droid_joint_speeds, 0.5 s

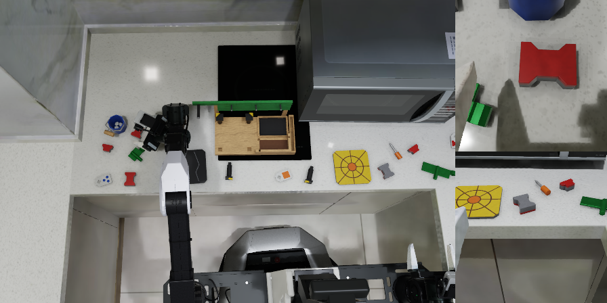R joints 0 -1 0 4 -3 2, 116 -330 174, 100 -4 -5, -4 -100 -4, 101. L joints 2 149 -102 13 43 -49, 523 481 48, 37 73 -58, 89 -45 1, 89. Camera 59 219 1336, 28 -1 -96, -3 -100 0

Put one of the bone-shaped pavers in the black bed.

[0.00, 0.00, 0.00, 0.00, 0.00, 0.00, 0.00, 0.05, 0.07, 0.09, -0.25, -0.03, 0.07, 0.31]
